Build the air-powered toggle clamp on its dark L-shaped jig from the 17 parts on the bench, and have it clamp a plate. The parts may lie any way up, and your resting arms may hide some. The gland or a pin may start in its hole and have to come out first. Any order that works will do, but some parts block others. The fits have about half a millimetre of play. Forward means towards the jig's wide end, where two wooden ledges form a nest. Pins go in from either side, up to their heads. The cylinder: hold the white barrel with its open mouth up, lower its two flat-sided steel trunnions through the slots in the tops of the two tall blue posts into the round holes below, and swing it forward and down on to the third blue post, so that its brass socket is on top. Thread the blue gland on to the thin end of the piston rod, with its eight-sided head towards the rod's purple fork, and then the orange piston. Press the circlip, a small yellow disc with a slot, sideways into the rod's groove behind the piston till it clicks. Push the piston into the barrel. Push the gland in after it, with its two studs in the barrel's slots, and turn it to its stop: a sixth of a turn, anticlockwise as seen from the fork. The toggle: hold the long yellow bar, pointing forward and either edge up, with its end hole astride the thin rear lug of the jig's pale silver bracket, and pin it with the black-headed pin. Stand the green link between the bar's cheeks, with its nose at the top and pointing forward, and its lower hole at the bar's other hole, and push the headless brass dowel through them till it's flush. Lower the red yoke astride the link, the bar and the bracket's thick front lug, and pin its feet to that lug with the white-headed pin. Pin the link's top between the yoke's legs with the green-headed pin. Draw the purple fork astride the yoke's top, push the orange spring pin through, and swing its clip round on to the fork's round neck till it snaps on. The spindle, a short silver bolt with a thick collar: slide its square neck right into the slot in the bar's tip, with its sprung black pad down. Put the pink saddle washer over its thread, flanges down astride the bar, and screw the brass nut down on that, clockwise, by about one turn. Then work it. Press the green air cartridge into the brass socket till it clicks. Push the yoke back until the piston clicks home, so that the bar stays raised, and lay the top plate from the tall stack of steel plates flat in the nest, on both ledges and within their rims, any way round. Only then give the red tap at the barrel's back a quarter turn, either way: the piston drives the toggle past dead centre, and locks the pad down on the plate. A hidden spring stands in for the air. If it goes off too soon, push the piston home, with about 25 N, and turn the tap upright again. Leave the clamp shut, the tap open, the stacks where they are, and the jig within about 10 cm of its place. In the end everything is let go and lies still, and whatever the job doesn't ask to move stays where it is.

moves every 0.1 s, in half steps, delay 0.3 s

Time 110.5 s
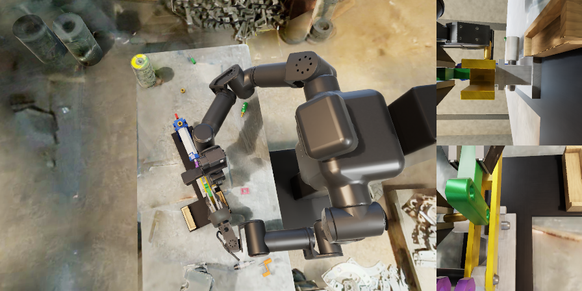C573 R502785298511597477460525588010e523729385 L492772286459521589410501457014e600756245

hold
L500506500498500499490
L500514500
L500518500
L500518500
L500510500
hold
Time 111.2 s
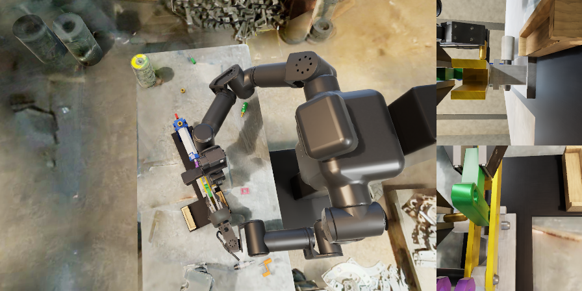C573 R502785298511597477460525588010e523729385 L492774286458521588410501457014e600756246

hold
hold
R500498500500506500491
R498498499501512498491
R499500502501510498491e489484513
R497500501501508498491e484474515
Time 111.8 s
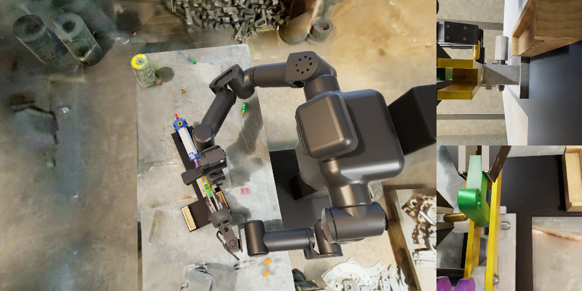C573 R502785298511597477460525588010e523729385 L492776285459521588410501457014e600756246

R495498502503506499491
R496500499
R491500496
R484500492e479474494
R480500486e474468490
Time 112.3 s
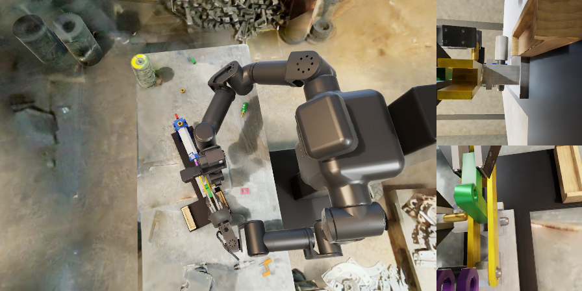C573 R501785298510597477469526592010e521726387 L492776285459522588410501457014e600756245

R471500491
R483500494
R490500498
R492500499
R492500499
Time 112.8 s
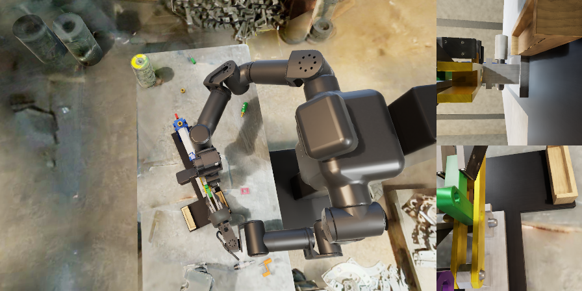C573 R498785296511597477469526591010e518722385 L492776285458522588410501457014e600756245

R492500499
R492500499
R492500499
R492500499
R492500499
R492500499
R492500499
R492500499
R492500499
R488500498502506501492
R486500497500506500492
R484500496500506500492
R482498495500508500492
R484498496500506500492e490484498
R484498496e489484500
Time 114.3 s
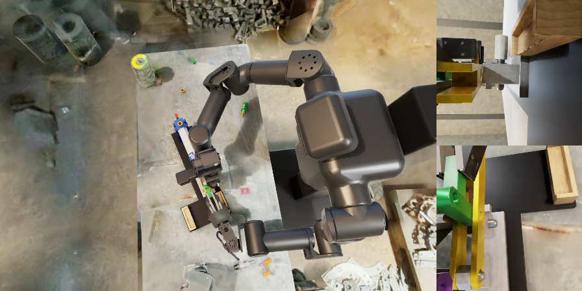C573 R498785296512596477470526592010e517722384 L492776285458522588410501457014e600756245

R484498498
R484498496500504504492
R484498496500504504492
R484498496
R484498496
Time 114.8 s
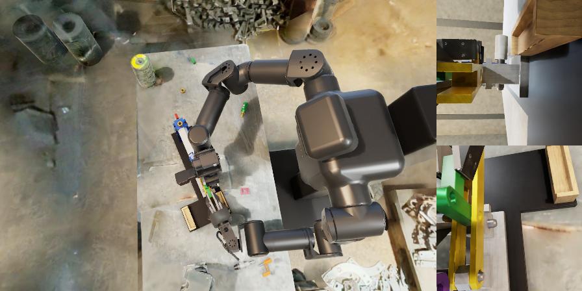C573 R498785295513596477471526592010e516720384 L492776285458522588410501457014e600756245

R484498496
R484498496
R484498496
R484498496
R484498496
R484498496
R481496495
R477496493499506504492
R477498493499506504492
R478498496499506504492
R478496496e490484498
R481496495e488482498
R481496495
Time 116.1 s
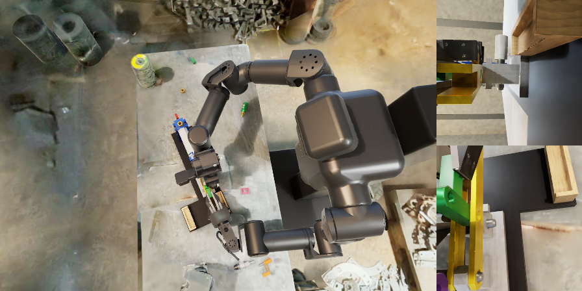C573 R497785295513596477471526592010e516720384 L492776285458522588410501457014e600756245

R481494495
R482494495
R482494495
R482494495
R482494495
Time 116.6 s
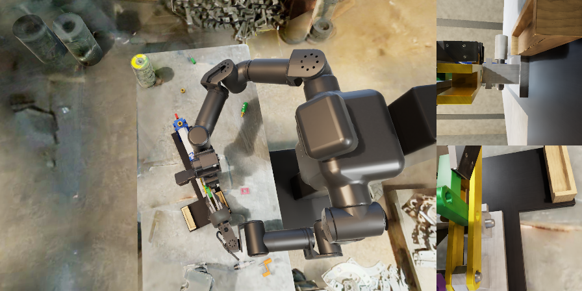C573 R497785295513597477471526592010e515719384 L492776285458522588410501457014e600756245

R482494495
R482494495
R482494495
R482494495
R482494495
R482494495
R482494495
R479496494
R475496493
R475496493
R475496493499506504492
R476494495499504504491
R476494495499504504492
R478494496499506504492
R479494494499506504492
R479494494499506504492e492486499
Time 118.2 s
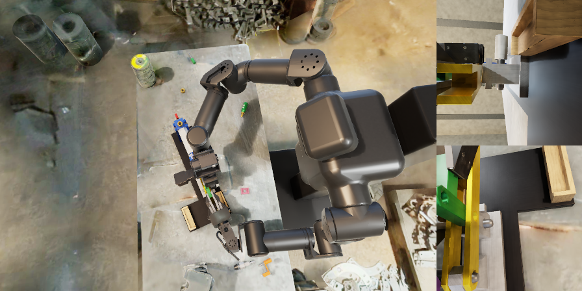C573 R497786295514596477471526592010e515718384 L492776285458522588410501457014e600756245

R479494494499506504492e492486499
R479494494500504506492
R479494494498506506492
R479494494498506506492
R479494494499504504492
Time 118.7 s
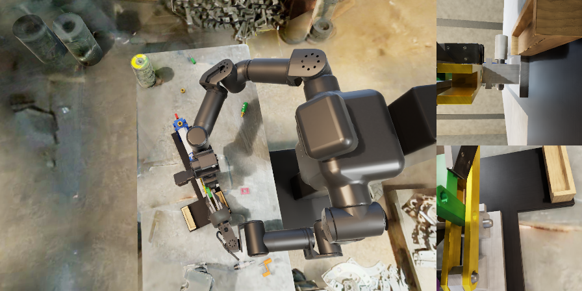C573 R497786295514596477471526592010e514717384 L492776285458522588410501457014e600756245

R479494494499504504492
R479494494499506504492
R479494494499506504492
R479494494499506504492
R479494494499506504492
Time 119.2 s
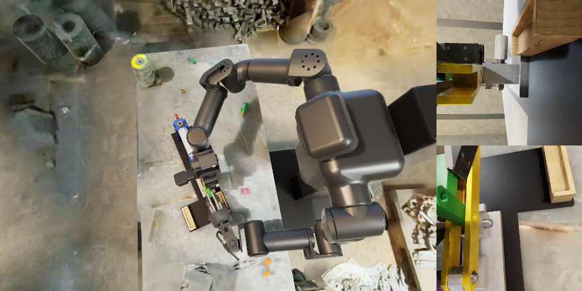C573 R497786295513596477471526592010e514717384 L492776285458522588410501457014e600756245

R479494494499506504492
R479494494499506504492
R488496498499502502492
R500500500500500500492
R498500499499500502514
R498500499499500502510
R498500499500500500507
hold
R496498499
R496498499
R496500499
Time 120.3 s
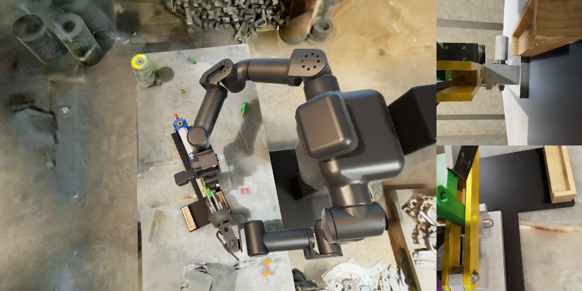C573 R497786295513596477470526592018e514717384 L492776285459521588409501457014e600756245

R496500499
R509500504
R522498509
R524500511499496502500
R515500510499494504500
R507498505498492506500
R501498503498488506500
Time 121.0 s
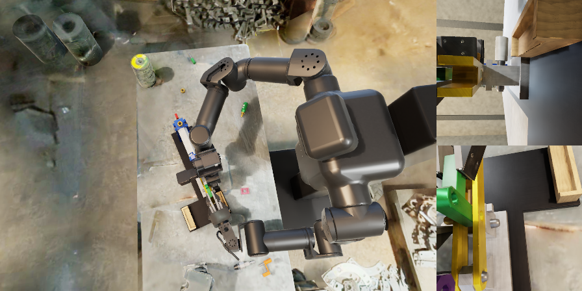C573 R499785296513597477470526592018e515717386 L493776286459522589409501458014e600756245

R500500500499492504483
R497500501499498502483
R500502500500500500491
hold
hold
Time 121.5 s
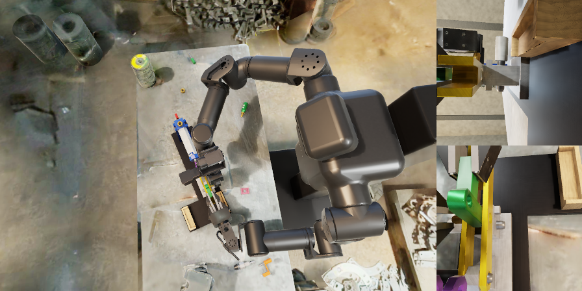C573 R500785297511597476463526589005e515717387 L493776286459522589409501458014e600756245

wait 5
L498500499498500499509
hold
hold
hold
hold
R496500499
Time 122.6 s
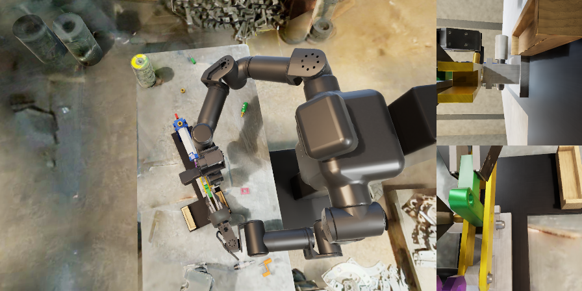C573 R500785297511597476463526589000e515717387 L492776285459522588410501457014e600756245

R490500498
R489500496
R487498495
R485496494
R481496493
R481496493
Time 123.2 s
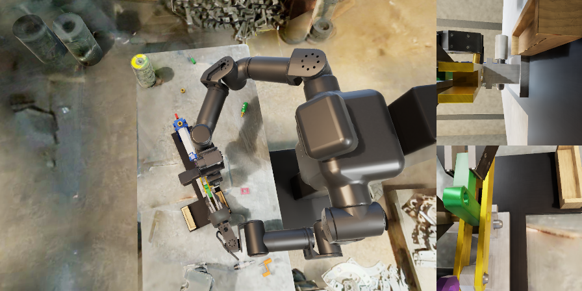C573 R500786297511597477463526589000e515717386 L492776285459522588410501457014e600756245

R479494492
R479492494
R481492495
R486494497
R491494496
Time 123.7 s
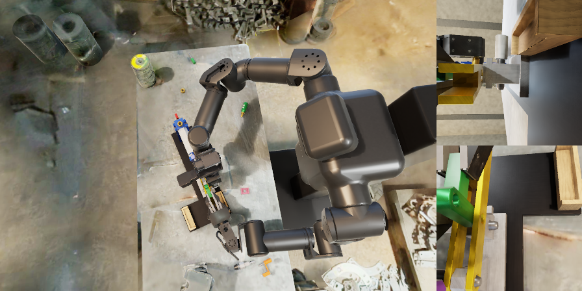C573 R498786296512597477462526589000e514716384 L492776285459522588410501457014e600756245

R493494497
R494494498
R494494498
R494496498
R494496498
R494494498
R494494498
R494496498
R494496498
R494494498
R493494497
R491494496
R489494496
R487492495
R487492495
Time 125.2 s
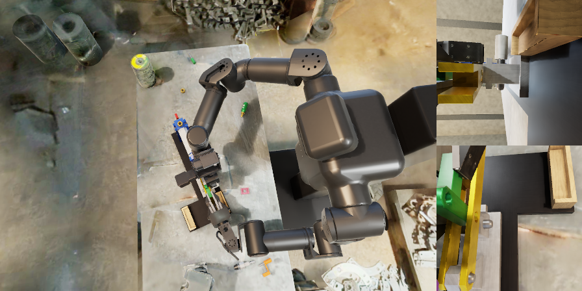C573 R497786296511597477463525589000e514716384 L492776285459522588410501457014e600756245

R489492496
R489492496
R489492496
R489492496
R489492496
R489492496
R489492496
R489492496
R489492496
R489492496
R489492496
R489492496
R489492496 L500502500506500502500
R491492496 L499502497509500505500
R491492496 L499504497509500505500
R491492496 L497504497509500505500
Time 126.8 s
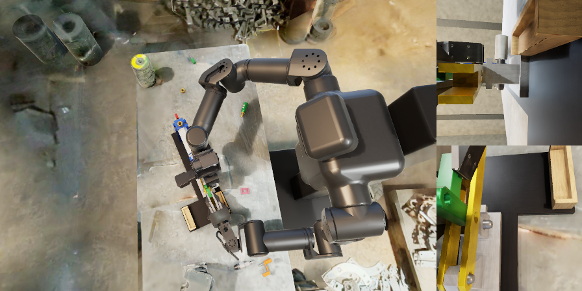C573 R497786296512597477462526589000e513716383 L492776285459522588410501457014e600756245

R491494496 L497504497505500504514
R494494498 L497502497502500501509
R494494498 L499500497500500500505
R494494498
R494496500 L499502497
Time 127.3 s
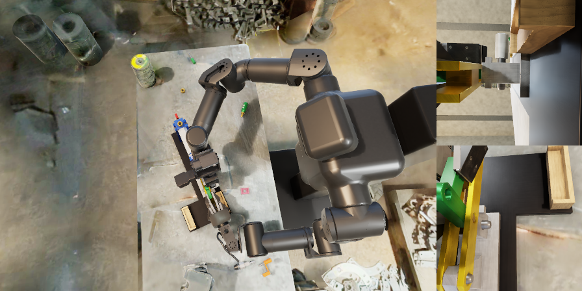C573 R496786295512597477463526589000e513716383 L492776285459514590409500458020e599757246

R494496500 L499502497
R494496500 L499502497
R494496500 L499502497
R494496500 L499502497
R494496500
R494496498
R496496499
R496496499
R496496499
R496498500
R496498500
R496498499
R496498499
R496498500
R496498500
R518498509 L509494478
R542498518 L519490456
R565500525500500506500 L523486445497498503500
R576502526499498513500 L522484446494498504500
R571492522497500531532 L520480454475502514508
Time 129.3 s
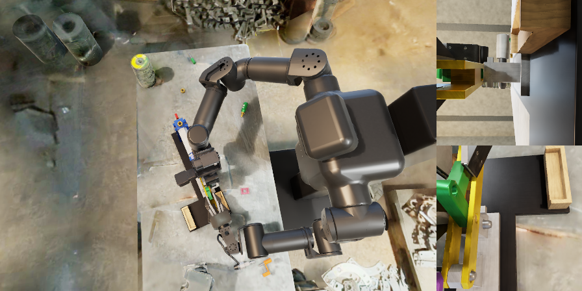C573 R497784296510597476464526590000e515716386 L493776282459514590409499459023e600756246

R559486520494502549532 L515476461461506524508
R555484512493500553525 L516476468453508529506e529482434
R547490507494500551508 L520482471449508528500e533476429
R535498503495500547500 L528490483448514525500
R527506502497500542500 L526494488450514526500
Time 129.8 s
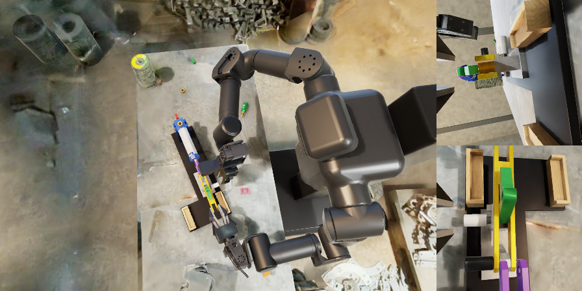C573 R506781301481595474461517591025e523720399 L497772271458524587409484461029e604755242

R518520498498500533500 L527500491450514526500
R511528493498500527500 L528506494450516524500
R505536491500500511500 L529512496450520524500e525472456
R500540489 L530518499452522525500e526472459
R498526493 L532526499452524525500
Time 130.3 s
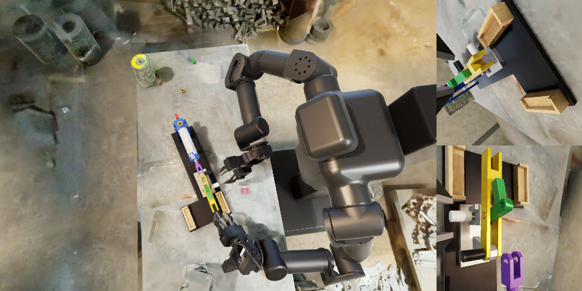C573 R507778302437572471459501591032e533729403 L503770264455555570417445490030e612749228

R507514498e513512499 L530530499454524525500
R511506498e515512501 L529530496458528527500
R513508499 L529532492460530527500
R511506498 L525532484462532528500
R513508499 L522530481463534529500
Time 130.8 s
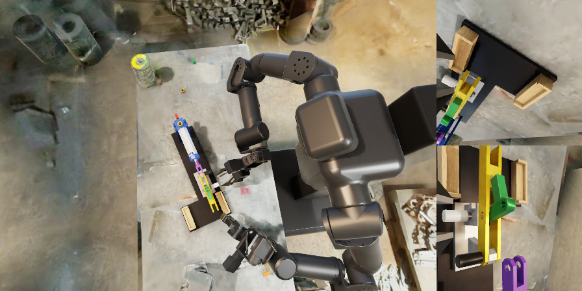C573 R505783301435570471460500592032e535732401 L509776262451571551436431534030e619743220

R513508499 L517526472465534530500
R513508499 L516522470470536529500
R513508499 L513518464470540529500
R513508499 L510514461470542527500
R509506499 L509506460473542526500
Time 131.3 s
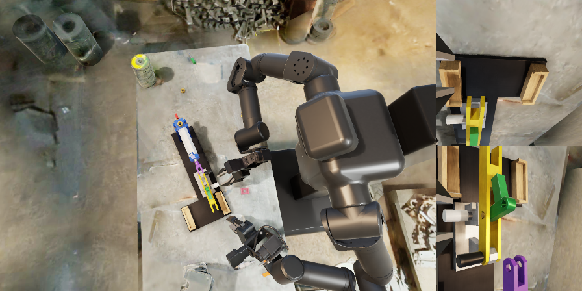C573 R505783301435570471460500592032e535732401 L514783258445572542468435569030e623737213

R507502498 L509502460475544527500
R504502500e511508500 L507498458476546525500
R504502500e513508501 L508498456474546522500
L508496450474548522500e490446460
L510494450475548521500e487448465
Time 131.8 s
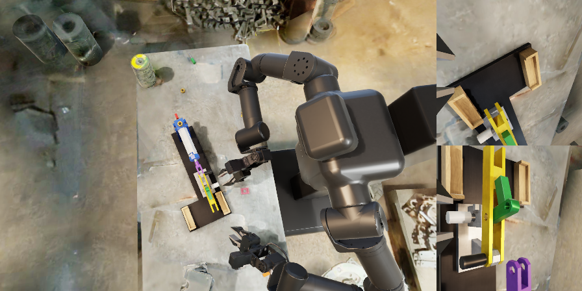C573 R506783301435571471459500591032e536733402 L516785247444567548521455587030e623724201

L508492445474548518500
L509490443473550515500
L509488437472548513500
L508486434472548513500
L505484431472548511500
